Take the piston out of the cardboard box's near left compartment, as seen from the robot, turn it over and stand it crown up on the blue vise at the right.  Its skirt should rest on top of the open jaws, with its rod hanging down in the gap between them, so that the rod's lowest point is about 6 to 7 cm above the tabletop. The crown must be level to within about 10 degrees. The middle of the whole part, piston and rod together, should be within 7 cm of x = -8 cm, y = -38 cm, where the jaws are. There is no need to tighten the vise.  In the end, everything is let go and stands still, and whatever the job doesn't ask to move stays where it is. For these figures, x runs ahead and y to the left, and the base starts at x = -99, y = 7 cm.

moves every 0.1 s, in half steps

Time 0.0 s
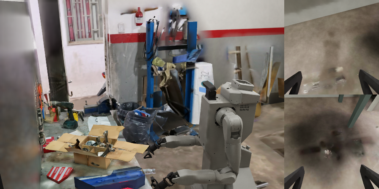C520 R504845766421561497487488598089e656812774 L514839622422560482489514598089e665812648 E500520

R510476503 L513484491 B500500502
R519448510498498504500 L526472485502502500500
R533418513495498506500 L541452474504506500500
R542404524495498506500 L554448465504506496500
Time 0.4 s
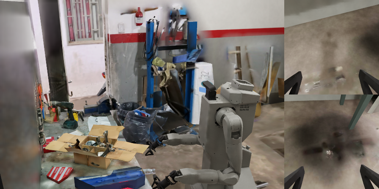C520 R509835766420560494485490598089e659812776 L520831619421560486491512599089e669812645 E500520

R546398525495496506500 L556442462504504498500
R544396519495496506500 L554438465504504498500
R544398519495496506500 L555440472504506498500
R544396519495496506500 L555442470504508498500
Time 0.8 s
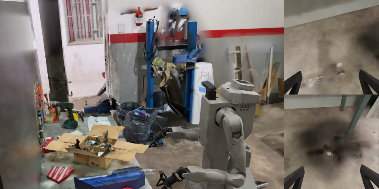C520 R517815770419557490483494598089e665811782 L530817612421560491495508600089e677810637 E500520

R546396519495496506500 L554442465502506498500
R544396521495498506500 L554442465502506498500
R545396517495496506500 L553440469504506498500
R550388521498494504500e507430706 L553440469504506498500
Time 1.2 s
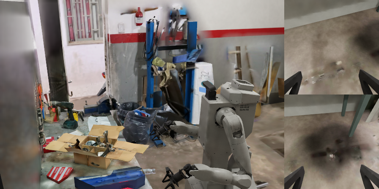C520 R523800772417554486482497598089e668808793 L539804607420560496499505600089e685806625 E500520

R562368527497494506500e505410718 L560434462502508496500e573418343
R570346523497492506500e506400710 L569426455502508496500e577404343
R576334522495492506500e505392700 L573414451502508496500e580396354
R565366513498492504500e502400671 L556438468502506498500e562410384
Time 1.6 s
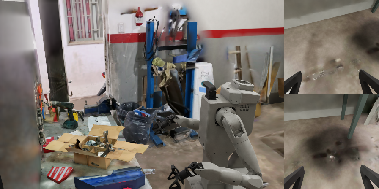C520 R528787776416552485482499598089e669800812 L547795602421561500502502600089e693796608 E500520

R567362509497490506500e505406645 L558438468502508496500e560416404
R560382504498492504500e504420615 L547452475500506496500e548430429
R548402503500494504500e503434585 L532472479498504498500
R526448497502494504500e501464544 L516500498
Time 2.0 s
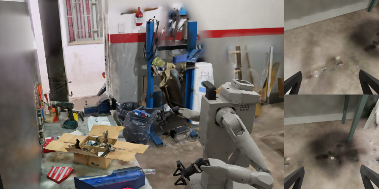C520 R538766779415550481478500598089e669787833 L556784597421561504506501600089e702783593 E500520

R509486495 L506506497e509490493
R504502498 L500506496
L500504496
L501506494
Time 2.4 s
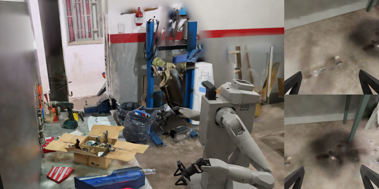C520 R539766778416550480477500597089e670786834 L556784597421562505507500600089e703782592 E500520

L501508494
L500504496
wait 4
R500486498e498488500 L500486500e498488502
R500472498e498474500 L500472500e498474502
R500460500e498460500 L500460500e498462502
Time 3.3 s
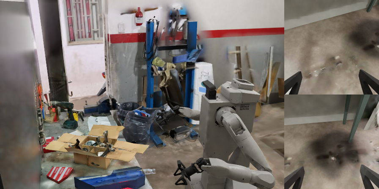C520 R538764778416550480478501597089e670785834 L556783597421562505506500600089e703781592 E500520

R500454498e498454500 L500456502e498456500
R500454498e498454500 L500454502e498456500
R500454500e498454500 L500454500e498456500
R500454500e498454500 L500454500e498456500
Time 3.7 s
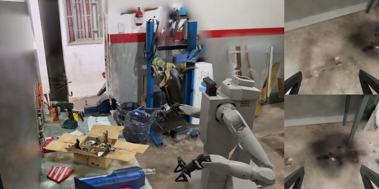C520 R538757778415550480478501597089e670777834 L556775597421562505506500600089e703773592 E500520

R500454500e498454500 L500454500e498454500
R500454500e498454500 L500454500e498454500
R500454500e498452500 L500454502e498454502
R500454498e498454500 L500454502e498454502
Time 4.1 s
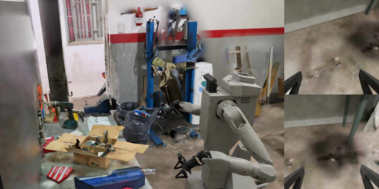C520 R538750778415550480478501597089e670770834 L556768597421562505506500600089e703766592 E500520

R500454498e498454500 L500452500e498454500
R500454500e498454500 L500452500e498454500
R500454500e498454500 L500454500e498456500
R500456498e498454500 L500454502e498456500
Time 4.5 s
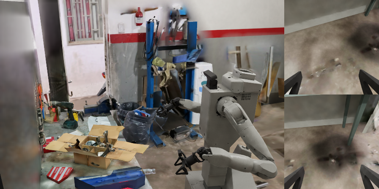C520 R538743778415550480478500597089e670764834 L556762597421562505506500600089e703760592 E500520

R500454498e498454500 L500454502e498456502
R500454498e498454500 L500454500e498454500
R500454500e498454500 L498452500e498454500
R500454500e498454500 L500454502e498454500
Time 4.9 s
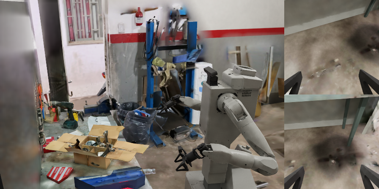C520 R538736778415550480478500597089e670756834 L556754597421562505506500600089e703752592 E500520

R500454498e498454500 L500454500e500454502
R500456498e498454500 L500454500e498454502
R500454500e498454500 L500452500e498454500
R500454500e498454500 L500454500e498456500
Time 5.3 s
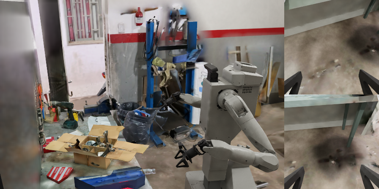C520 R538729778415550480478500597089e670749834 L556747597421562505506500600089e703745592 E500520

R500456498e498454500 L500454502e498456500
R500456498e498454500 L500454502e498454500
R500454498e498454500 L500454502e498454500
R500454500e498454500 L500454500e498454500
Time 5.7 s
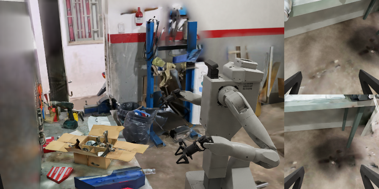C520 R538722778415550480478500597089e670743834 L556741597421562505506500600089e703739592 E500520

R500454500e498454500 L500452500e498454502
R500454498e498454500 L500454502e498454502
R500454498e498454500 L500454502e498454500
R500456500e498454500 L500452500e498454500
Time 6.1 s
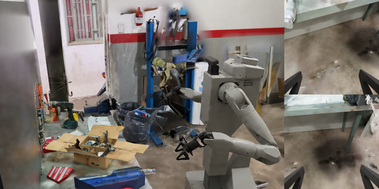C520 R538715778415550480478500597089e670735834 L556733597421562505506500600089e703731592 E500520

R500454500e498454500 L500452500e498454500
R500454498e498454500 L500454502e498454502
R500454498e498454500 L500454502e498454502
R500454500e498454500 L500454500e498454500
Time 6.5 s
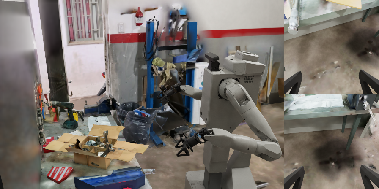C520 R538708778415550480478500597089e670729834 L556727597421562505506500600089e703725592 E500520

R500454500e498454500 L500454500e498456500
R500456500e498454500 L500454502e498456500
R500456500e498454500 L500454502e498454500
R500454500e498454500 L500454500e498454500
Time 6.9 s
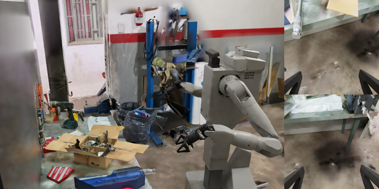C520 R538701778415550480478500597089e670722834 L556720597421562505506500600089e703718592 E500520

R500454498e498454500 L500454500e498454500
R500454498e498454500 L500454502e498454502
R500454498e498454500 L500454502e498454500
R500454500e498454500 L500452500e498454500
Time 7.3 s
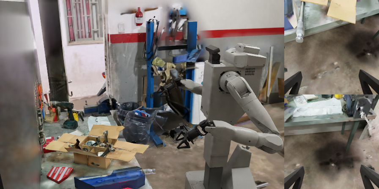C520 R538694778415550480478500597089e670714834 L556712597421562505506500600089e703710592 E500520

R500454498e498454500 L500454500e498456500
R500456498e498454500 L500454502e498456500
R500454498e498454500 L500454502e498454500
R500454498e498454500 L500454502e498454500
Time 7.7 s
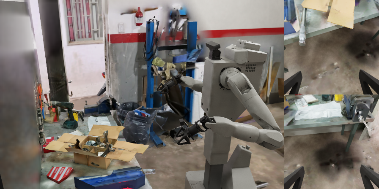C520 R538687778415550480478500597089e670708834 L556706597421562505506500600089e703704592 E500520

R500454498e498454500 L500452502e498454500
R500454500e498454500 L500452500e498454500
R500454500e498454500 L500454500e498454500
R500456498e498454500 L500454500e498454502
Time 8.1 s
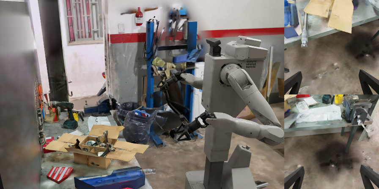C520 R538680778415550480478500597089e670700834 L556698597421562505506500600089e703696592 E500520

R500454500e498454500 L500454502e498454502
R500454500e498454500 L500454502e498454500
R500456500e498454500 L500454502e498454500
R500456498e498454500 L500454500e498454500
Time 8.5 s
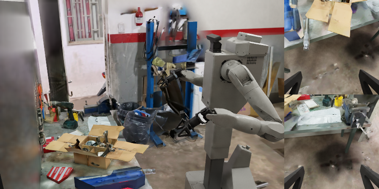C520 R538673778415550480478500597089e670693834 L556691597421562505506500600089e703689592 E500520

R500454500e498454500 L500452500e498454502
R500454500e498454500 L500454500e498454502
R500468500e498468500 L500468502e498468500
R500484500e498482500 L500482502e498482500
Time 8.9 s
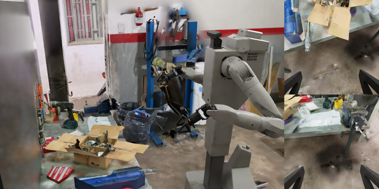C520 R539667778415550480478500597089e670687834 L556686597421562505506500600089e703683592 E500520

R500494500e498492500 L500492502e498494500
Re498496500 L500494500e498496502
Re498496500 L500496500e498498500
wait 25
E499609
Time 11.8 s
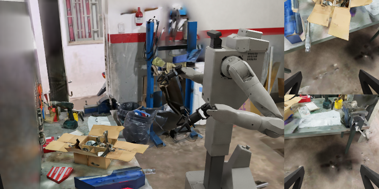C520 R539666778415550480478500597089e670687834 L556685597421562505506500600089e703683592 E500520

E499609
E500565
E500513
hold
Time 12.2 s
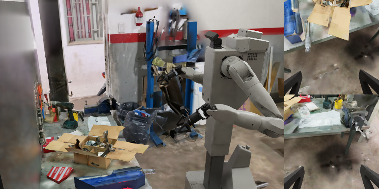C520 R539666778415550480478500597089e670687834 L556685597421562505506500600089e703683592 E500542

hold
B505499500
B510498500
B515497500
B518497500
B520496500
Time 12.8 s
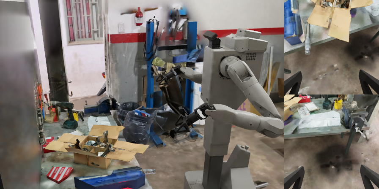C520 R536666778415550480478500597089e668687834 L554685597421562505506500600089e701683592 E500542

B520496500
B520496500
B520495500
B520495500
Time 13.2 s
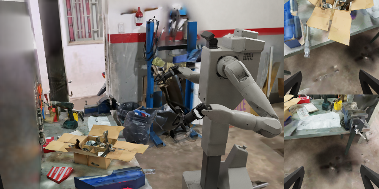C520 R531666779415550480478500597089e662687834 L548685597421562505506500600089e696683593 E500542

B519495500
B519496500
B519496500
B520496500
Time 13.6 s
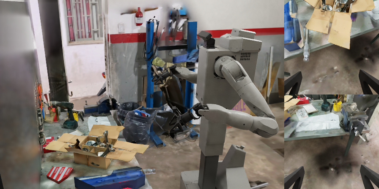C520 R526666779415550480478500597089e658687834 L544685598421562505506500600089e691683593 E500542

B520496500
B520496500
B520495500
B520495500
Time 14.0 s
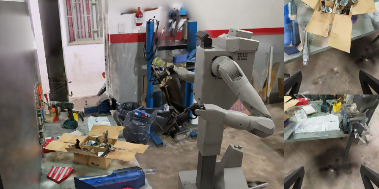C520 R521666779415550480478500597089e652687835 L539685598421562505506500600089e686683593 E500542

B519495500
B519496500
B519496500
B520496500
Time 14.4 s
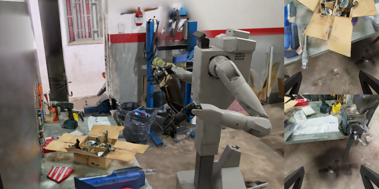C520 R516666780415550480478500597089e648687835 L534685598421562505506500600089e681683594 E500542

B520496500
B520495500
B520495500
B520495500
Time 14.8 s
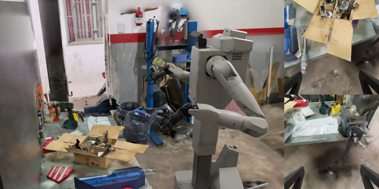C520 R512666780415550480478500597089e643687836 L529685599421562505506500600089e677683594 E500542

B520496500
B520496500
B519496500
B519496500
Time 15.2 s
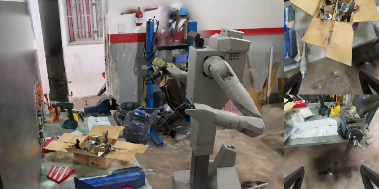C520 R506666781415550480478500597089e638687836 L524685599421562505506500600089e671683595 E500542

B519495500
B519495500
B520495500
B520496500
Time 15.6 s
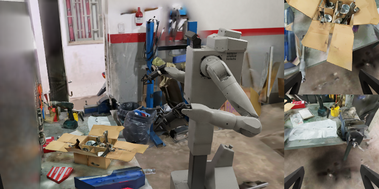C520 R501666781415550480478500597089e633687836 L519685600421562505506500600089e666683595 E500542

B520496500
B520496500
B520496500
B520496500
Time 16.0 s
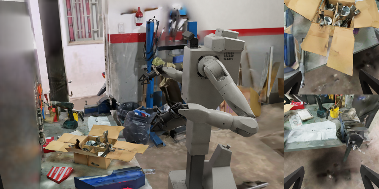C520 R496666781415550480478500597089e628687837 L514685600421562505506500600089e661683595 E500542

B519495500
B519495500
B519495500
B520496500
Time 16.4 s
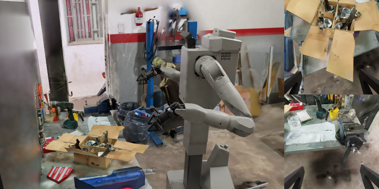C520 R492666782415550480478500597089e623687837 L509685600421562505506500600089e657683596 E500542

B520496500
B520496500
B520496500
B519495500
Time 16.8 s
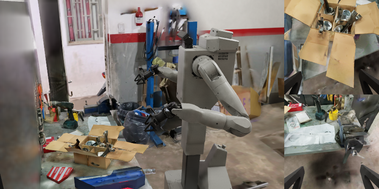C520 R487666782415550480478500597089e618687838 L504685601421562505506500600089e652683596 E500542

B519495500
B519495500
B520496500
B520496500
